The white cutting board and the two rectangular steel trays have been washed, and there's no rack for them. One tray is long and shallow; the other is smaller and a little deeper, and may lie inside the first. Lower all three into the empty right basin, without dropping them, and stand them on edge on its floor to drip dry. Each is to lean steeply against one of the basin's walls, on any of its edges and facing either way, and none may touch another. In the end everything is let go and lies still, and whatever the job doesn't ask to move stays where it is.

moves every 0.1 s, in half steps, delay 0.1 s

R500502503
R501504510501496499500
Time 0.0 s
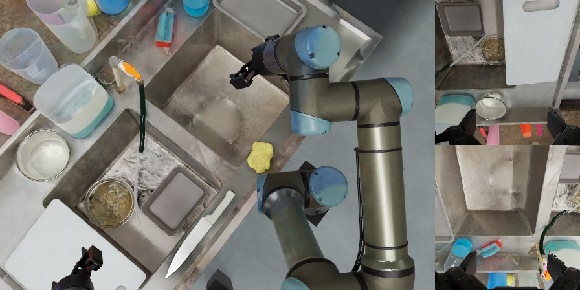C577 R516721352462588529437499422088 L419720232461586532435499424088

R504510524503492497500
R505516537504488496500
R507522550506486494500
R511526559509482494500
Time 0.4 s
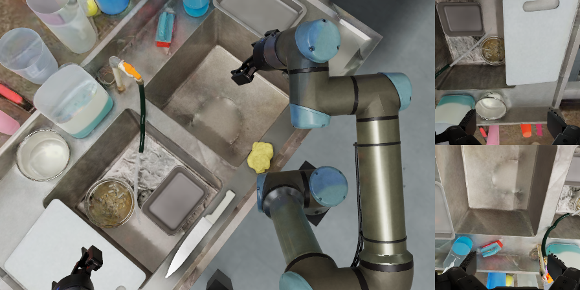C577 R517723358463588529442503418088 L419720232461586532435499424088

R515532569510478493500
R519538576510474493500
R521546584511472492500
R526552586511470492500
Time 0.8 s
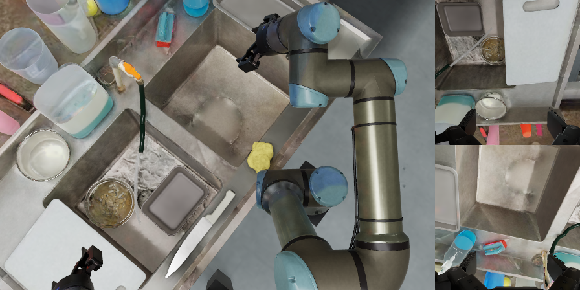C577 R521730372462588529456511411088 L419720232461586532435499424088

R531558591513468490500
R538562592514466489500
R543568595517464489500
R549574592517462489500
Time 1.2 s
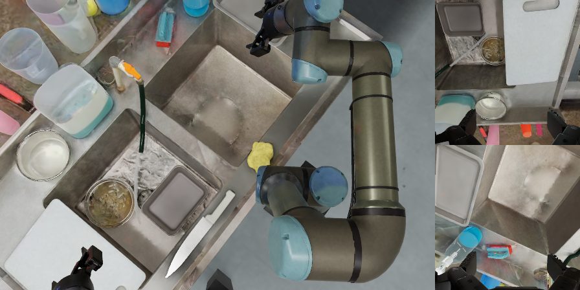C577 R527741389462588529477522405088 L419720232461586532435499424088

R552580589517462489500
R556584585517462489500
R559586582517462489500
R562588577517462489500
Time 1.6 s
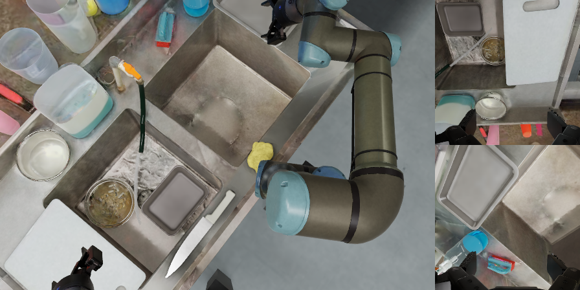C577 R537756405461587529503533406088 L419720232461586532435499424088

R565590571517462489500
R566592564518462490500
R566592555518462490500
R565590548518464490500
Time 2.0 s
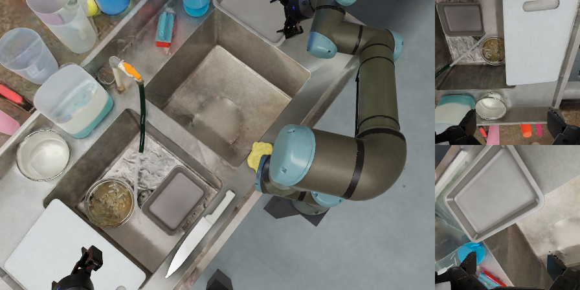C577 R549773418460587530528543414088 L419720232461586532435499424088

R563588541518466490500
R561584536518468490500
R558582530518470490500
R554576526516472490500
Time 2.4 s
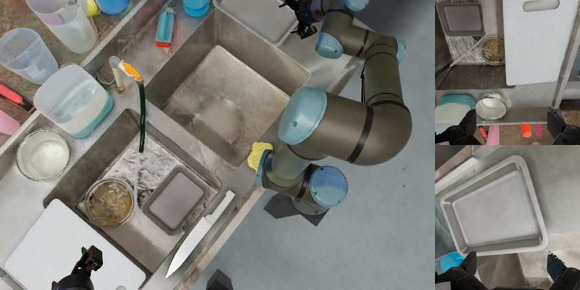C577 R561788425459586532548550428088 L419720232461586532435499424088

R548570520514474492500
R542562514513478493500
R538556510511480494500
R532548507510484496500
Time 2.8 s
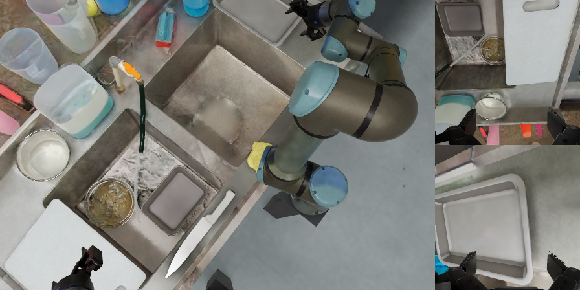C577 R569800428458585533561553441088 L419720232461586532435499424088

R525538506507486496500
R517526503506490497500
R510516501503494497500
R506506503
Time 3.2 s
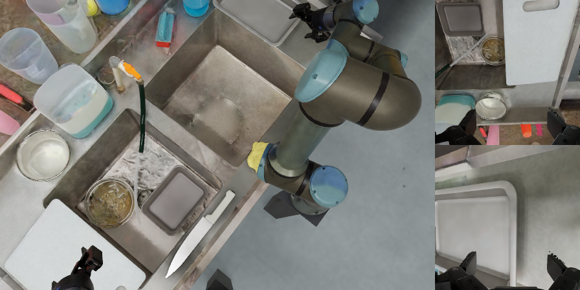C577 R573806428458584533566553447088 L419720232461586532435499424088

hold
hold
hold
hold
R499502501501500501460
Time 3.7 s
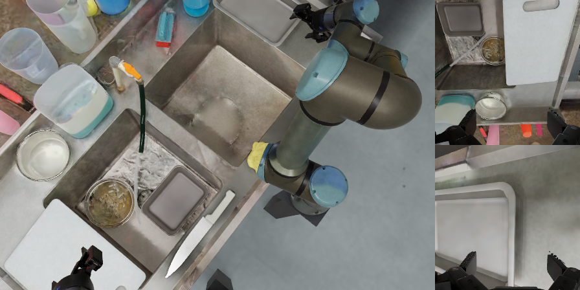C577 R573806428458585533566553447088 L419720232461586532435499424088

R499506501501500501460
R497508503500500500460
R499508501500500500460
R499508504500500500475
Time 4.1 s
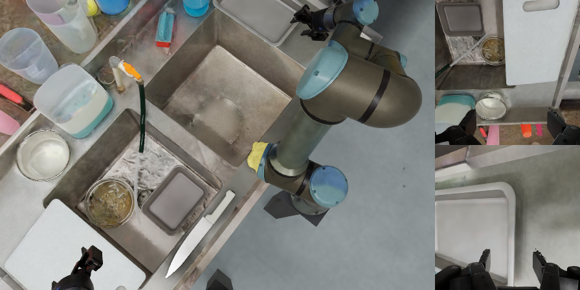C577 R573807429458584533566554447047 L419720232461586532435499424088

R499506504500500500484
R497514506
R497518508
R496524510
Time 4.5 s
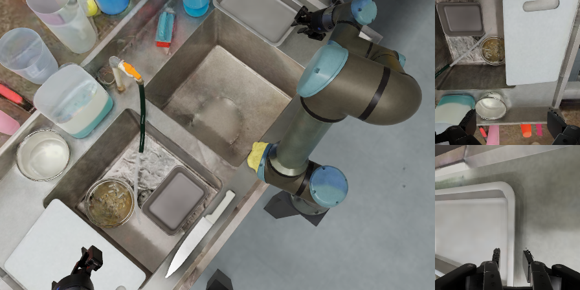C577 R572810430458584533566554447031 L419720232461586532435499424088

R494524511
R491522511
R490520510
R493514507
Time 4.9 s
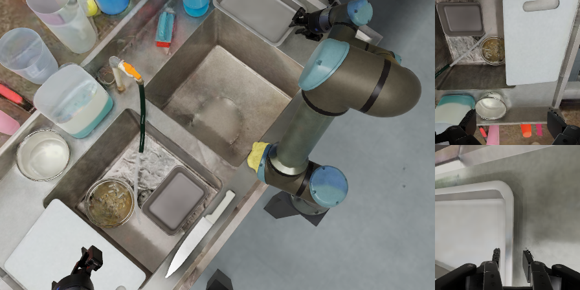C577 R571814432458584533566554447031 L419720232461586532435499424088

R494512506
R496508504
R496506504
R499502501501500501468
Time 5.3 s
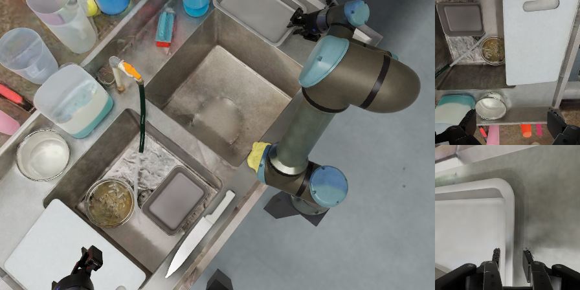C577 R570816432458584533566554447031 L419720232461586532435499424088

R499500501501500501468
R500500500500500500469
R500500500500500500484
hold
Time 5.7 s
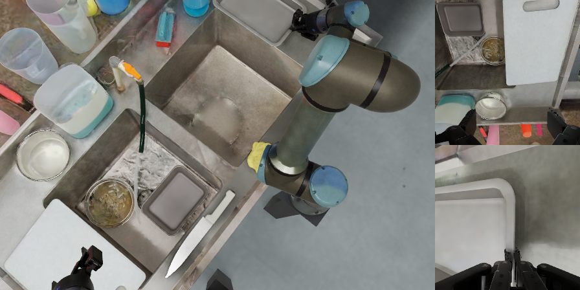C577 R570816432458584534566554448004 L419720232461586532435499424088

hold
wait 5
R499478499
R499456496500500497496
R493428484501494490496
